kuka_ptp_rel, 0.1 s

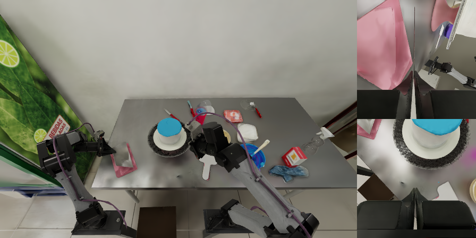R joints 31 61 66 -42 -12 -9, 245 -130 263, 56 57 -60, 72 -70 1, 0. L joints 28 124 81 -61 61 18, 344 327 71, 30 -83 -47, 12 -46 88, 2. Camera -115 -69 869, 67 0 -74, -1 -100 0

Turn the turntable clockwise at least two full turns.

R: PTP_REL {A1 0.02, A2 0.09, A3 -0.02, A4 0.09, A5 0.03, A6 -0.10}
L: PTP_REL {A1 0.03, A2 0.60, A3 0.10, A4 -0.10, A5 -0.02, A6 0.27}
L: GRIP(0.0)
